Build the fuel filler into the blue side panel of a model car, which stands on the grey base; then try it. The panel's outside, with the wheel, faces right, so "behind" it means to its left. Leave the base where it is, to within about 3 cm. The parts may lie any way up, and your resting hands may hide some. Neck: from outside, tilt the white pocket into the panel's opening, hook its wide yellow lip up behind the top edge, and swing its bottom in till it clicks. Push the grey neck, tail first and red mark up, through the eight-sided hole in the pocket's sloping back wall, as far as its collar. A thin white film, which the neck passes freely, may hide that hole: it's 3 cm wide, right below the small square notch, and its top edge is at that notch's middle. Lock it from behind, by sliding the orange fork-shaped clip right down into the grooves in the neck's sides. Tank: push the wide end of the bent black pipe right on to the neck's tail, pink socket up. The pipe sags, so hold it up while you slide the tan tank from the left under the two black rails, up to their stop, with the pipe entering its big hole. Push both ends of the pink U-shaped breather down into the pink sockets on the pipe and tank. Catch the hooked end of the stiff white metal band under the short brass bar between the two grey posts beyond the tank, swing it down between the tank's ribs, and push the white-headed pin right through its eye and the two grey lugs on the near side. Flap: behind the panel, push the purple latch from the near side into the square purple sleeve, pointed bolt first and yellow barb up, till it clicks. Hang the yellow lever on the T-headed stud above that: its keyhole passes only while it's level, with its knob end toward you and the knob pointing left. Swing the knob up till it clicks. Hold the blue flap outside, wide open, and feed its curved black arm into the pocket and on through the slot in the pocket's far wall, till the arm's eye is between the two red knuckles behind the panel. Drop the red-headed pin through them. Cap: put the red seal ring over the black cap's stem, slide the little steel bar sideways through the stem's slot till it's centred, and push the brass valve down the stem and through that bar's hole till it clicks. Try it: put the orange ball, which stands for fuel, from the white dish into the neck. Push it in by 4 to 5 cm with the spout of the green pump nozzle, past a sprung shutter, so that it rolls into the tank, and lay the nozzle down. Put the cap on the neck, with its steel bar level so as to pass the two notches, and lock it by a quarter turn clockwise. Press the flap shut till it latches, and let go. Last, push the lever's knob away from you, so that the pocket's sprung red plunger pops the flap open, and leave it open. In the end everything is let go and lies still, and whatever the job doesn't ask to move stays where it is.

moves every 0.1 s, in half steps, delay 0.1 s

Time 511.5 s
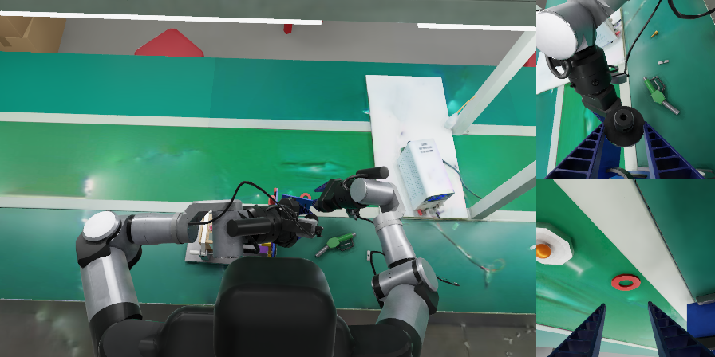C566 R541798367457587526448500414047e582722284 L533740327574563524491544411041e418703303

R493508507
R493506507
R494506505
R494508505
R496506504
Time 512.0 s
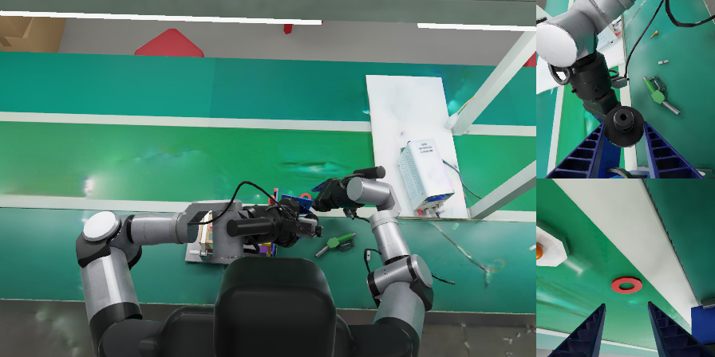C566 R539801368457587526448500414047e579722286 L533740327574563524491544411041e418703303

R496504504
R494506505
R494510505
R496510504
R496508504
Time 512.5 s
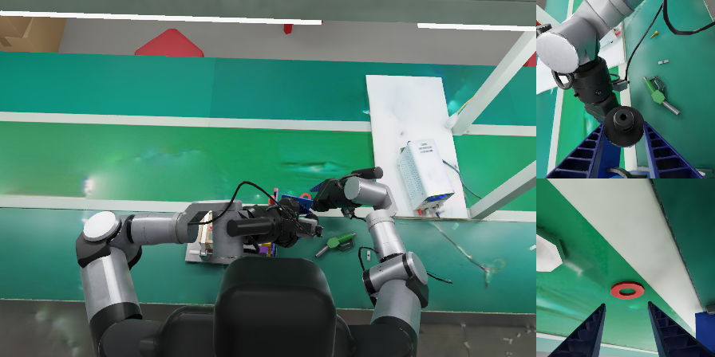C566 R538803369457587526449500414047e577722287 L533740327574563524491544411041e418703303

R494508505
R496504504
R499504501
R500506503
R497506503
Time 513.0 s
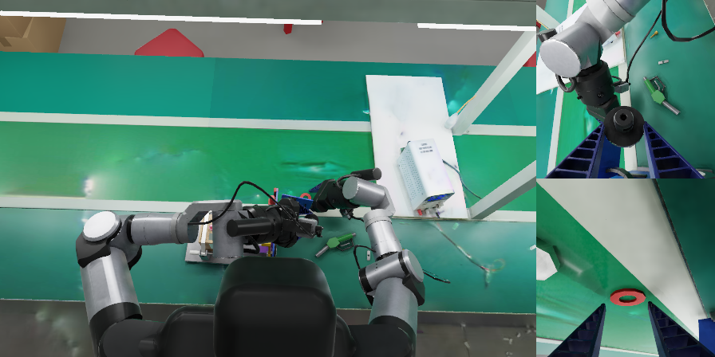C566 R537806369457587525449500414047e574721289 L533740327574563524491544411041e418703303

R498504504
R498504504
R500506503
R500500500
R500500500
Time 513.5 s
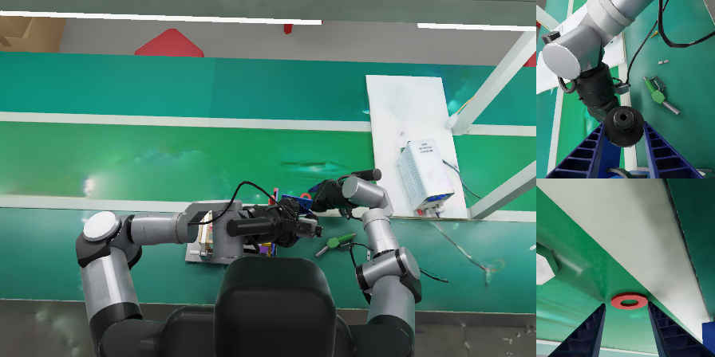C566 R537806370457586526448500414046e573721290 L533740327574563524491544411041e418703303

hold
hold
hold
R501500499
R502500496
R502500496501498499460
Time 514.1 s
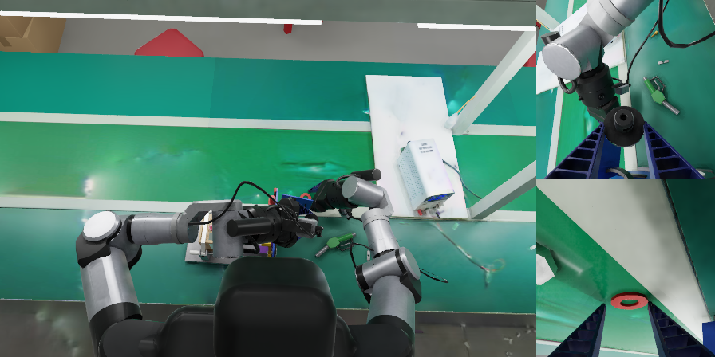C566 R537806370457586526448500414046e573721289 L533740327574563524491544411041e418703303

R501500499501498499460
R503500500500500500463
R503500500500500500463
R503500500500500500463
hold
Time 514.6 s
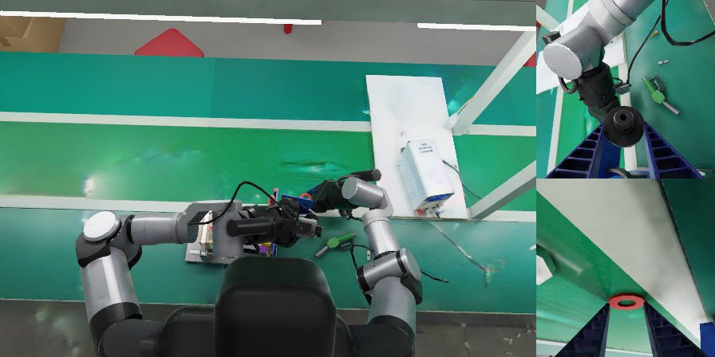C566 R537806369457586526449501414038e575721288 L533740327574563524491544411041e418703303

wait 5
R517478498
R536454494
R553438495
R563436494
R564428499507500505490
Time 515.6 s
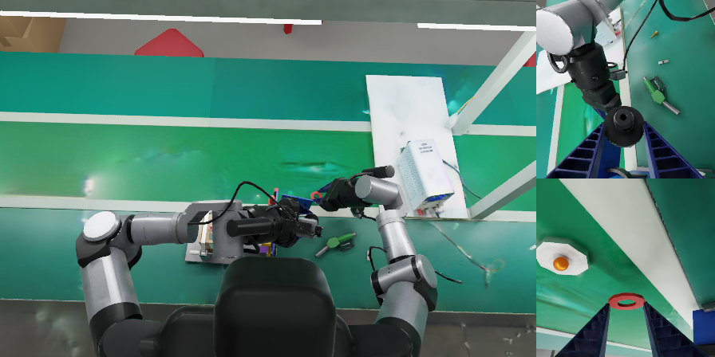C566 R549796367458587525449500414038e585720284 L533740327574563524491544411041e418703303

R555420501514500506490
R541410500521500508490
R528404498528498510490
R515400489529496508490
R509398481528494507490
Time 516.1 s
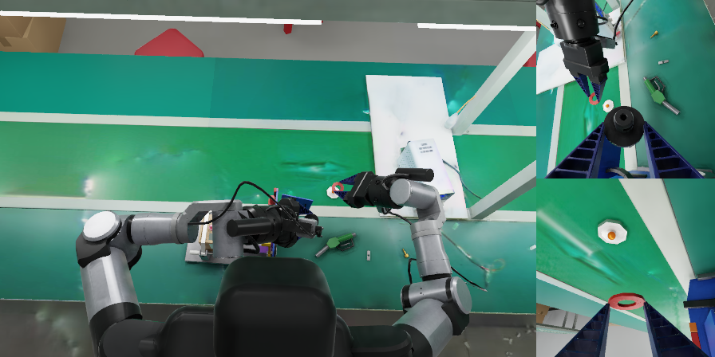C566 R561773366452578541449513415038e599717272 L533740327574563524491544411041e418703303

R498398472527490505490
R496402466524488502490
R484408455523486501490
R475414449521484500490e518498448
R464422440518480499490e513500452
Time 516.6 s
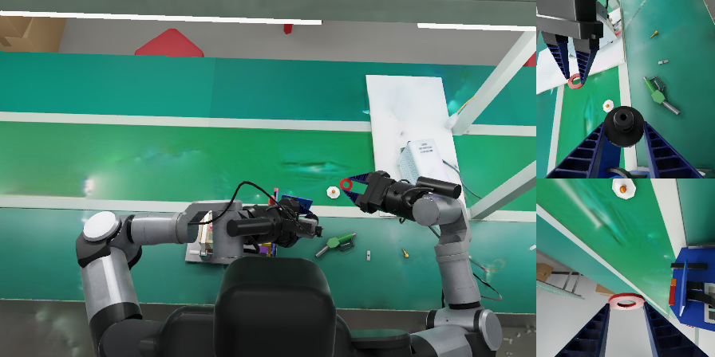C566 R560749356446568550458530414038e608714257 L533740327574563524491544411041e418703303

R457426436516480499490
R454436429513480496490
R449440427513478496490
R452454433509480498490
R457468439506482497490
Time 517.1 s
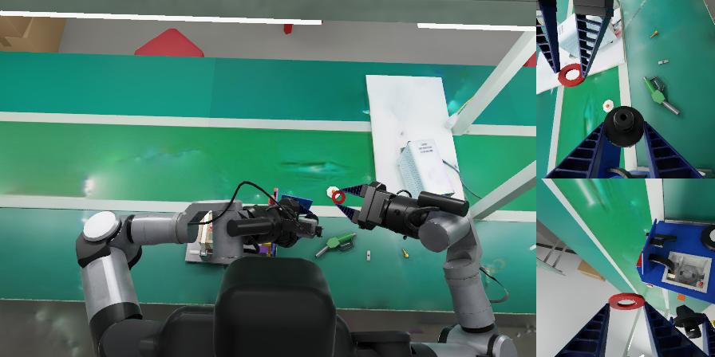C566 R549734339439563547475541412038e612712247 L533740327574563524491544411041e418703303

R460474444504484499490
R463478447504486499490
R464484452503486497490
R468486456501488499490
R473488465501490499490
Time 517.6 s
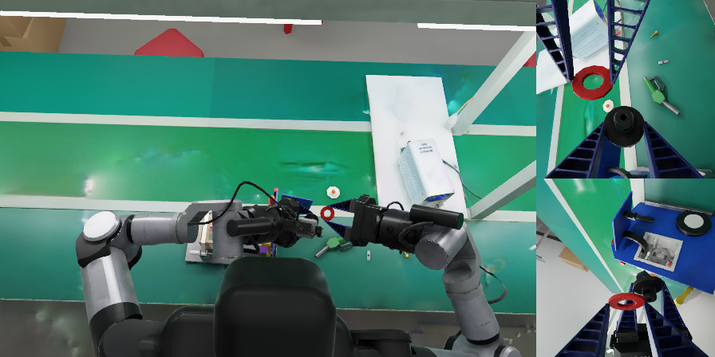C566 R540729327435564541486544411038e613711243 L533740327574563524491544411041e418703303

R481492474500492500490
R484502485
R485510492501496499490
R482512492
R483508494
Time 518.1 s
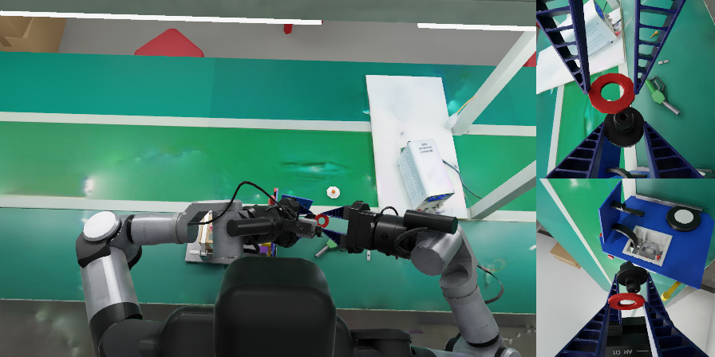C566 R537731324434565539491544411038e613711243 L533740327574563524491544411041e418703303

R485506495500496503490
R485506495
R486506497500496500490
R489506497
R492502497
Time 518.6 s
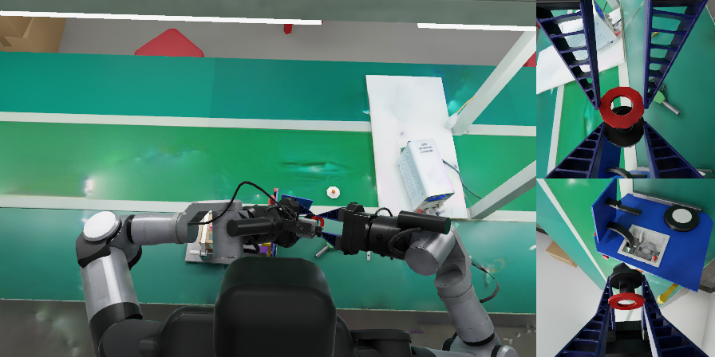C566 R535733323433565537493544411038e612712243 L533740327574563524491544411041e418703303

R494498497
R494498497
R494498497
R494498497
R496498498
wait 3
R496500501
R493502504503500500490
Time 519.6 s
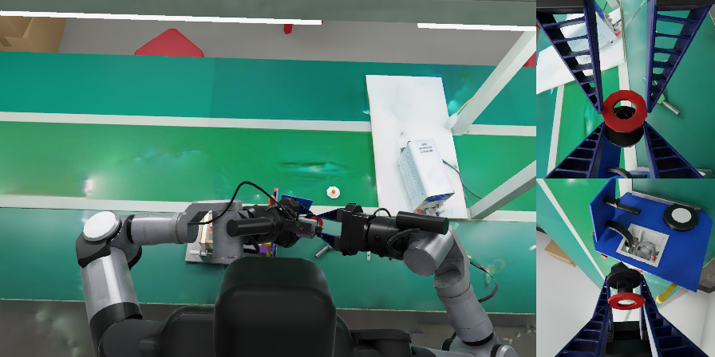C566 R533733323433564537493544411038e612713243 L533740327574563524491544411041e418703303

R494506505
R497508503
R500508503
R501506504
R501508507
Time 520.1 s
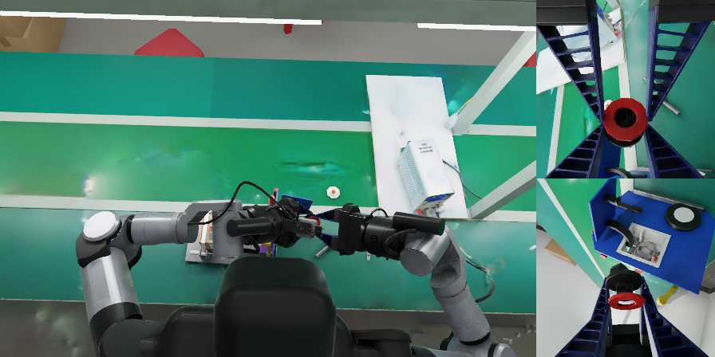C566 R532734323433564538493545411038e611714244 L533740327574563524491544411041e418703303

R500510508
R500512508
R500500500 L502496496
R500500500 L504494496
L504494496
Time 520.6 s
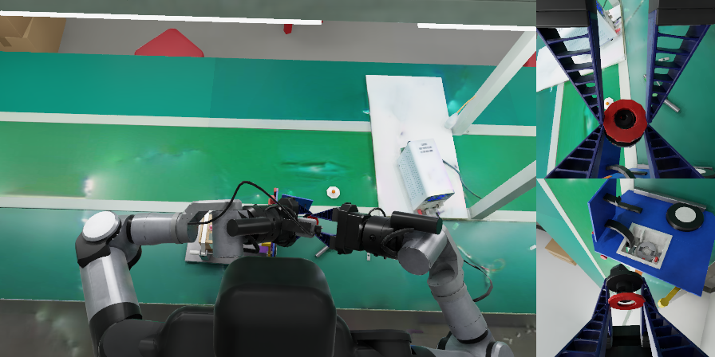C566 R531735324433563538493545411038e611714244 L533741327573564524491544410041e418703302

R501504501 L503496497
R501504501 L503496497
R506504500 L503496497
R508502500 L503496497
R511502500 L503496497
R514504501
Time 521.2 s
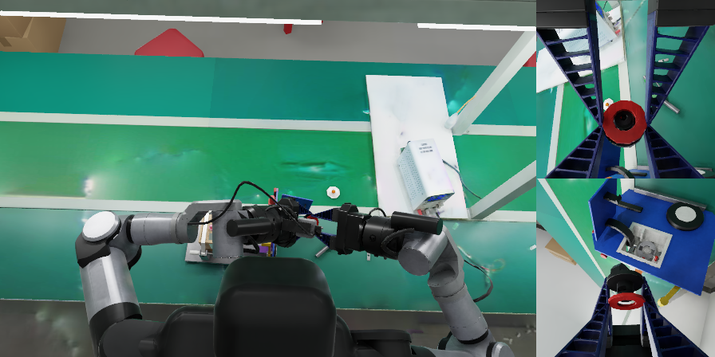C566 R532734324432563538493546411038e611714244 L533741327573563524491544411041e418703302

R511508503
R508510506
R508512506
R500500500500500500490
hold
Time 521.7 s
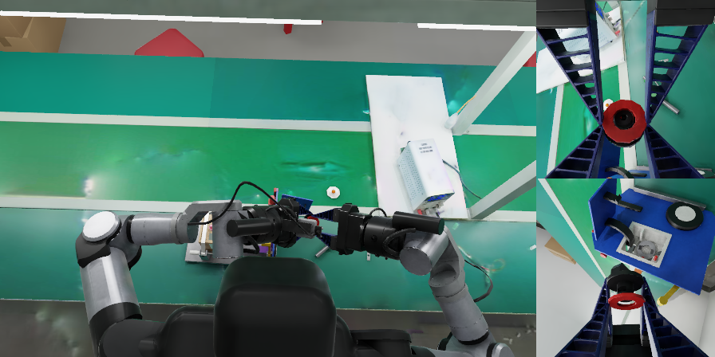C566 R532734324432563537493546411038e611714243 L533741327573564524491544411041e418703302

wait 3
R506502500
R508502500
R510502499
R511502500
R510504502 L497502503
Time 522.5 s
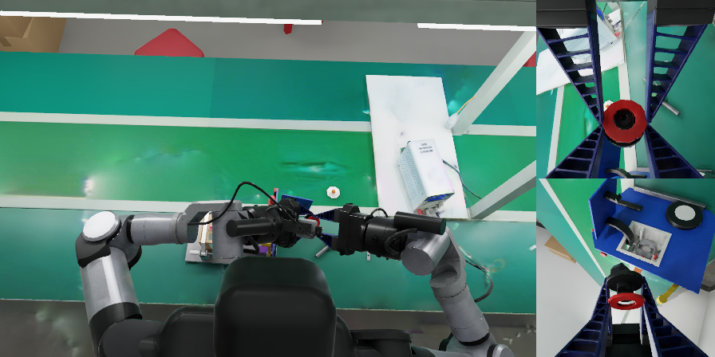C566 R532734323432563537493546411038e611714243 L533740327574563524491544411041e418703302

R507506505 L497504503
R504508504 L497504503
R501508504 L497504503
R501510504 L497504503
R501510504
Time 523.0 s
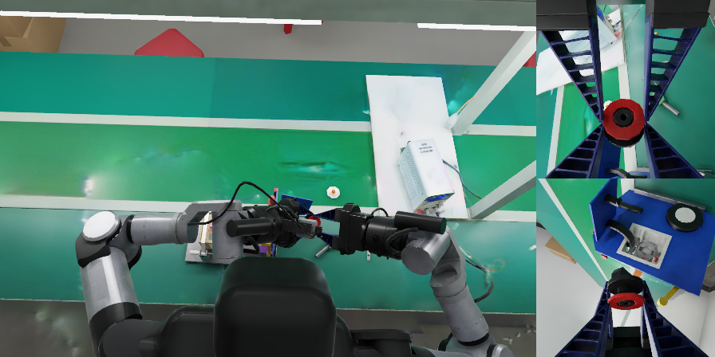C566 R533735324432563538493546411038e611714243 L533740327574563524491544411041e418703303

R503512506
R503512506
R501510504
R503506503
R504504502
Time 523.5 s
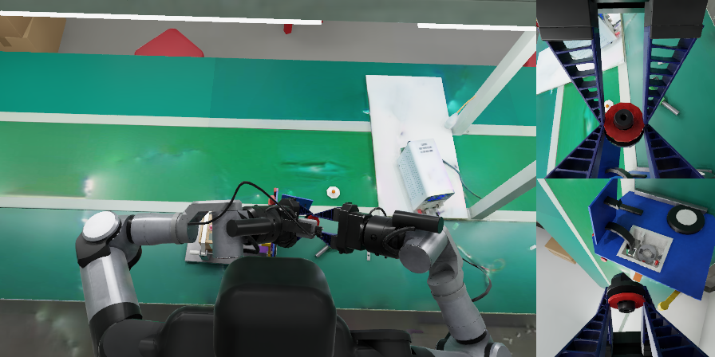C566 R532737325432563538493546411038e610715244 L533740327574563524491544411041e418703302

R504504502
R504504502
R504504502
R504502502
R500500500
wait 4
R500500500500500500514
R500500500500500500509
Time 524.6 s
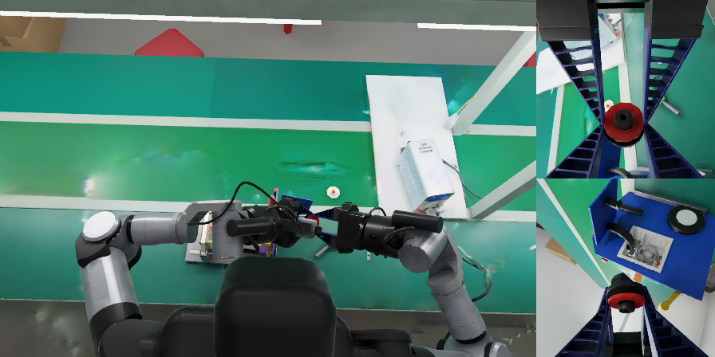C566 R532737325432563538493546411039e610715244 L533740327574563524491544411041e418703302

R500500500500500500507
hold
hold
hold
R516484491
R535470482
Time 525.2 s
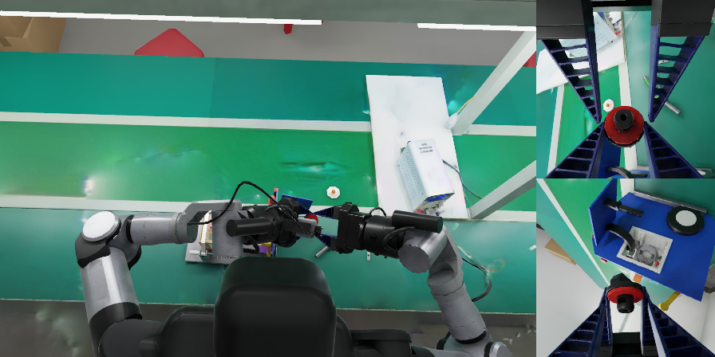C566 R533735324432563537493545411047e611714244 L533740327574563524491544411041e418703302

R546494488502488493500
R545524496501478486500
R545542505499474484500
R542550505498470483500
R544554506495470483500
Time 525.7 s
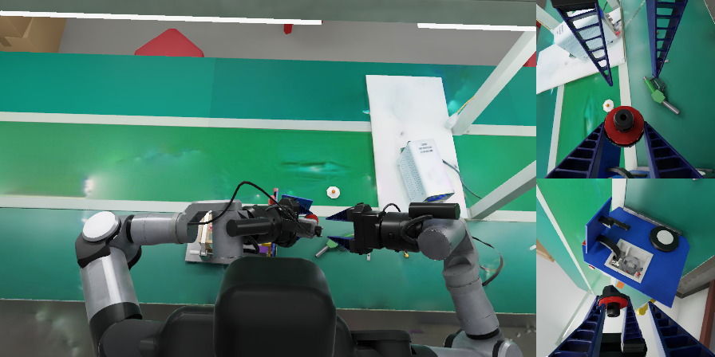C566 R545741322433571524517545413047e613710248 L533740327574563524491544411041e418703302

R544552506498468483500
R544552503498468483493
R545554505497470481493
R544554506498470480500
R542554505499470482500
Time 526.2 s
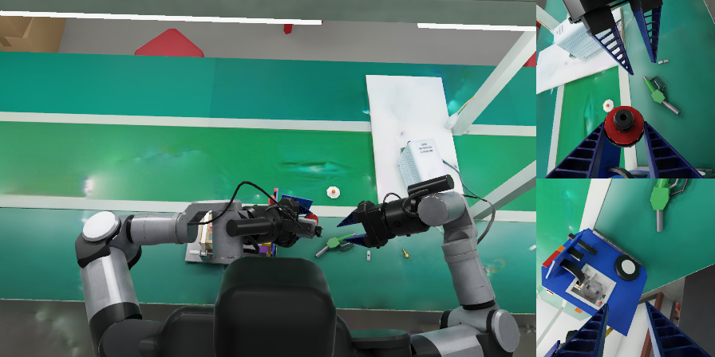C566 R556756323443582504550538422040e611707261 L533740327574563524491544411041e418703302

R542554505498468483500
R542554505497468481500e488480549
R542552505498470483500e488478546
R547552503497470481500
R544554503497470481500
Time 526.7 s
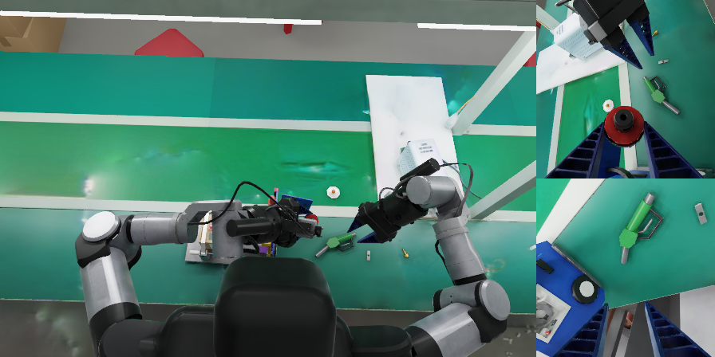C566 R568770324459590487577527441040e607704273 L533740327574563524491544411041e418703302

R539552505498468483500
R542554502498468483500
R541552503499468482500e479490536
R538548503498472483500e480488532
R535540503498476486500
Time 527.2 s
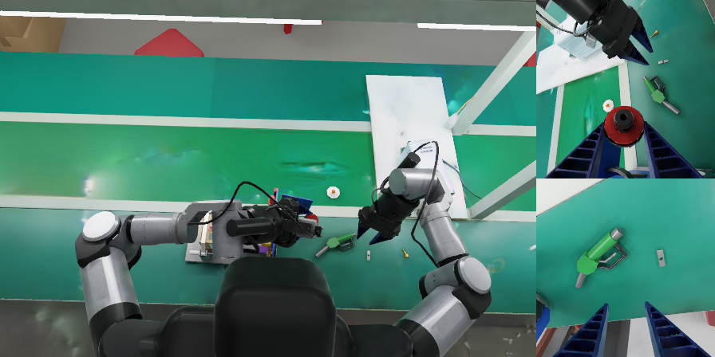C566 R579784325480595478594512467040e601704282 L533740327574563524491544411041e418703302

R528534501499482487500
R514518501499490493500
R510514502499492496500
R513516502500490494500
R511518500500490494500
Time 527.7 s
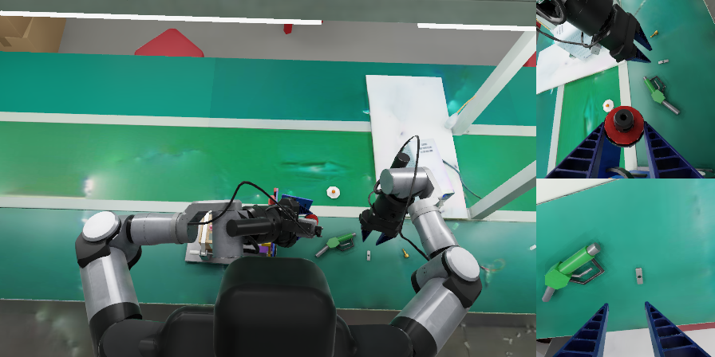C566 R584789325490596475598505478040e597704286 L533740327574563524491544411041e418703302

R510514502499492496500e494492511
R507510502499494496500e495490510
R511508500500494494500
R510510499500494497500
R508510500500494497500
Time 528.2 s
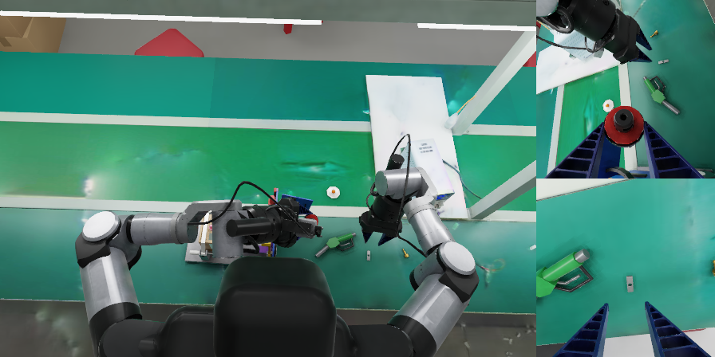C566 R587792325495597474599501485040e596703287 L533740327574563524491544411041e418703302

R507510502500494497500
R501506501
hold
hold
hold
R499504499500500500481
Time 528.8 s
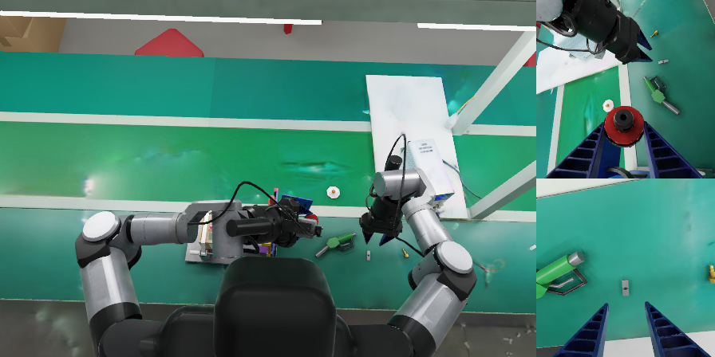C566 R587794325497597474599500487040e595704288 L533740327574563524491544411041e418703302

R497510497500500500481
R499512496500500500490
R500514492
R500514492
R499512493
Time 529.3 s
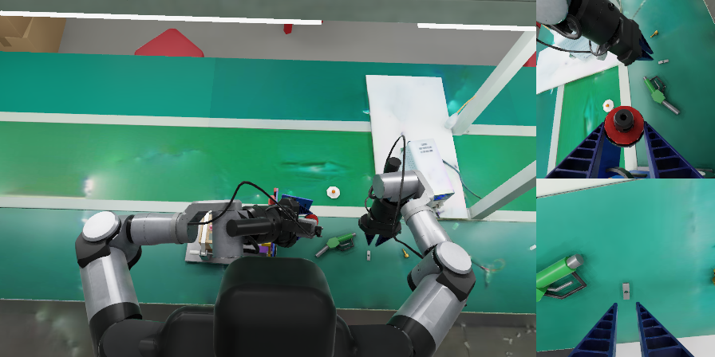C566 R587796325497597475599500487022e595705287 L533740327574563524491544411041e418703302

R497512494
R499514493
R500514492
R500512492
R499512493
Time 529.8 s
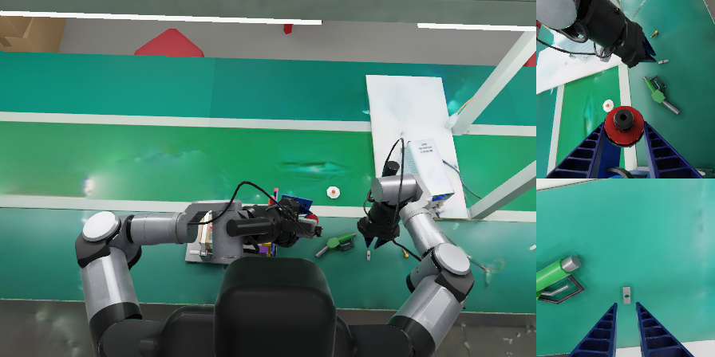C566 R587799323497597475599500487022e595706287 L533740327574563524491544411041e418703302

R497512494
R499512496
R502514496
R500514494
R500514494
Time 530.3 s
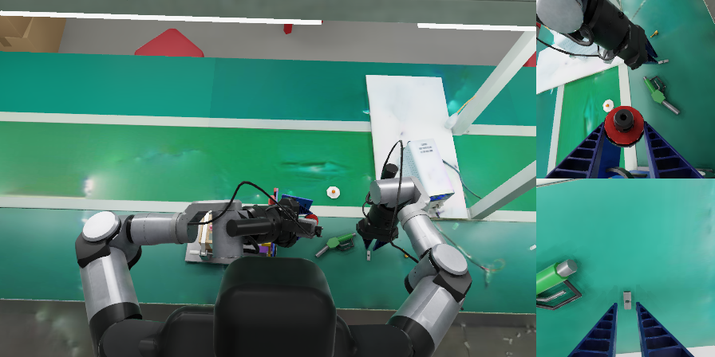C566 R587802323497597475599500487022e594708286 L533740327574563524491544411041e418703302

R500514494
R500512494
R502512496
R500514497
R500510497
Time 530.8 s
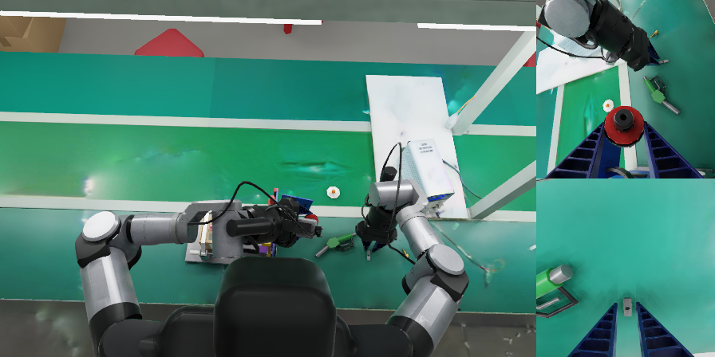C566 R587805322497597475599500487022e593709287 L533740327574563524491544411041e418703302

R500508497
R501508499
R500510497
R500500500
hold
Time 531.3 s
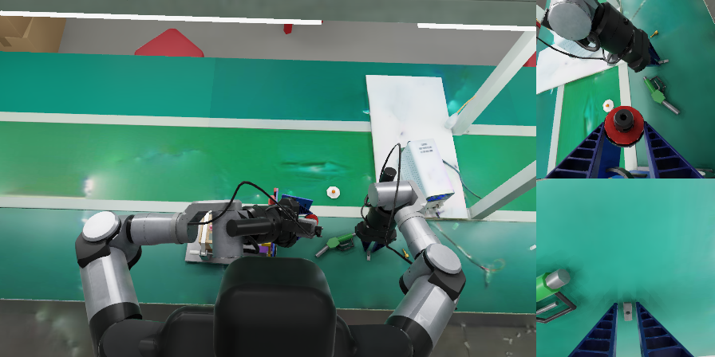C566 R587806322497597474599500487021e592710287 L533740327574563524491544411041e418703302

R500498500
hold
R502500496
R502500493
R502500493497500500479
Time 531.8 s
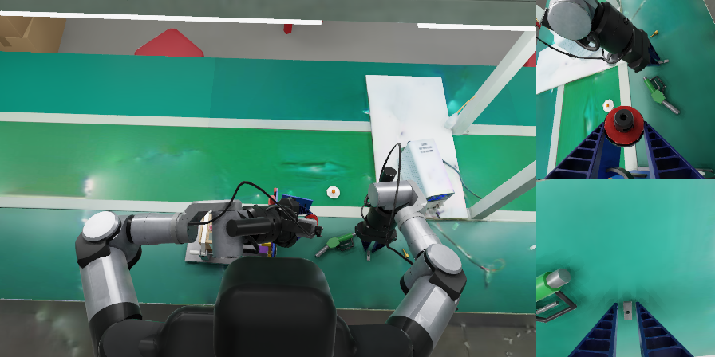C566 R587805322497597474599500487015e593709287 L533740327574563524491544411041e418703302

R500500497499500501479
R500500500500500500492
R500500500500500500492
R500500500500500500492
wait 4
R496474501
R493448501501502501492
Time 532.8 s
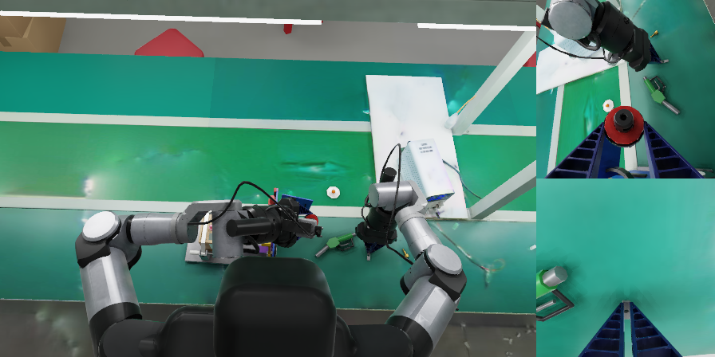C566 R587804321497596474599499487009e594708286 L533740327574563524491544411041e418703302

R470442514507512507492
R447450522509520513492
R432450524511524515492
R431448525514528515492
R432440527515526516492
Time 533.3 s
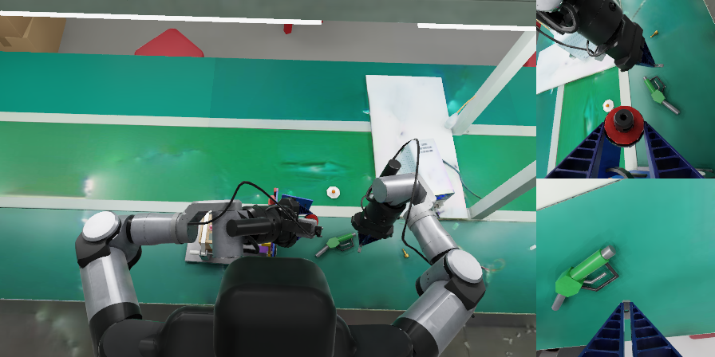C566 R572788327481597485593513466009e602703282 L533740327574563524491544411041e418703302

R438434524512526516492
R444428524512528516492
R447424522512528516492
R451418518512528513492
R453414514512528513492
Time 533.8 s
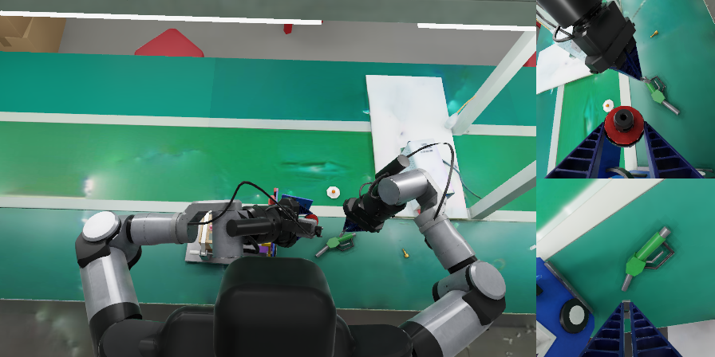C566 R559770333468595501579527445009e608698276 L533740327574563524491544411041e418703302

R457410507512528516492
R462406500511528515492
R466404496511526512492
R466404493512526513492e524472461
R471406480512528513492e526466452
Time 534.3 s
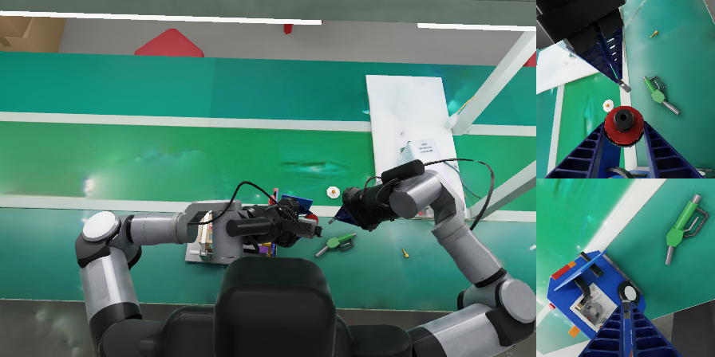C566 R550746333459589520557542429009e615690267 L533740327574563524491544411041e418703302

R473404471511526512492
R477448481505514506492
R482492495504504502492
R486508499
R486506497500502503492
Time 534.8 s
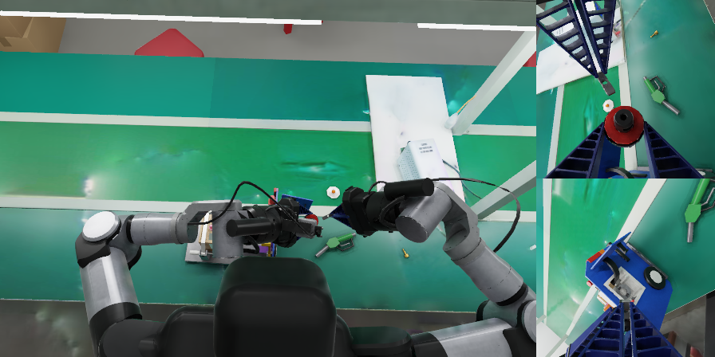C566 R545735330457585530545549425009e619684261 L533740327574563524491544411041e418703302

R487504498
R489506500500504500492
R486506499
R490502498
hold
